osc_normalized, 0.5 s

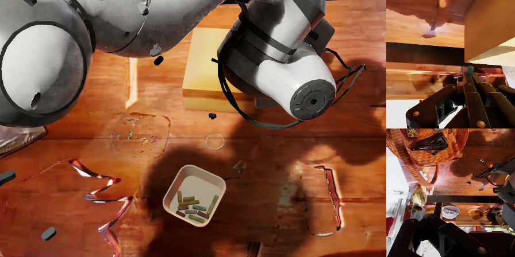R 349 -331 418, 50 2 -87, -2 100 1, 89. L 662 -73 113, 86 14 -50, -16 99 0, 7. Camera 7 -8 857, 48 9 -87, 4 -100 -8

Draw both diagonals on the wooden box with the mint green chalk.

[0.000, 0.000, 0.000, 0.000, 0.000, 0.000, -1.00, -0.001, 0.000, 0.002, 0.000, 0.000, 0.000, 1.00]
